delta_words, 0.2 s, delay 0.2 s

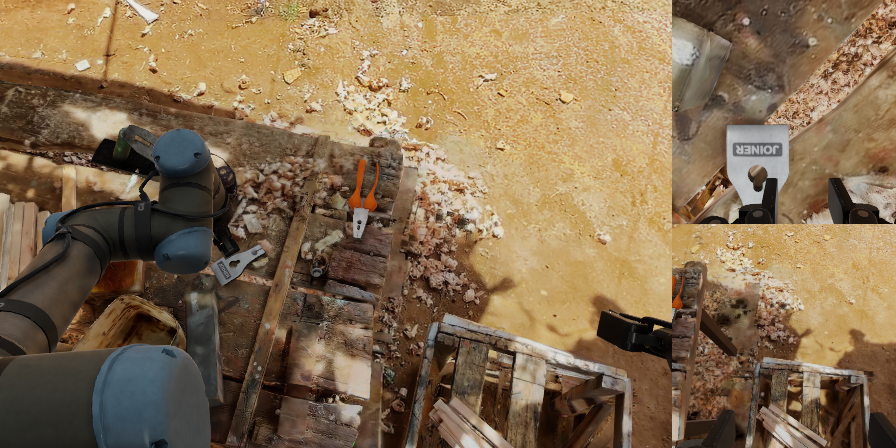R 347 648 189, 8 88 48, 98 2 -20, 88. L -210 1027 460, 0 100 0, -55 0 84, 36. Camera 1073, 0 90 44, 100 0 0

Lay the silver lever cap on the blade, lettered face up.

R right 0 L right 18 up 1 near 5 tipaway 0 close 1
